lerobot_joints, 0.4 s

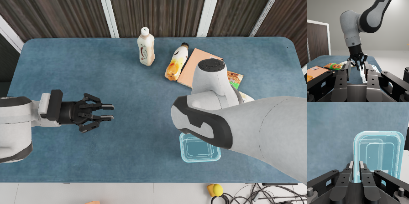R joints -5 13 15 -134 -6 133 55, 445 -172 81, -24 -5 -97, -97 -7 24, 11. L joints 20 18 1 -134 -74 82 108, 449 147 232, 4 -100 -1, -100 -4 1, 27. Camera 198 -20 873, 41 3 -91, 3 -100 -2
{"right_j1.pos": -5.4, "right_j2.pos": 13.4, "right_j3.pos": 15.3, "right_j4.pos": -134.2, "right_j5.pos": -5.7, "right_j6.pos": 132.9, "right_j7.pos": 54.7, "right_grip.pos": 12, "left_j1.pos": 19.5, "left_j2.pos": 17.8, "left_j3.pos": 1.0, "left_j4.pos": -134.3, "left_j5.pos": -73.7, "left_j6.pos": 81.7, "left_j7.pos": 108.3, "left_grip.pos": 32}

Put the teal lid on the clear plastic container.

{"right_j1.pos": -5.2, "right_j2.pos": 13.3, "right_j3.pos": 15.2, "right_j4.pos": -134.1, "right_j5.pos": -6.1, "right_j6.pos": 132.6, "right_j7.pos": 55.3, "right_grip.pos": 30, "left_j1.pos": 19.5, "left_j2.pos": 17.8, "left_j3.pos": 1.0, "left_j4.pos": -134.4, "left_j5.pos": -73.7, "left_j6.pos": 81.7, "left_j7.pos": 108.3, "left_grip.pos": 32}
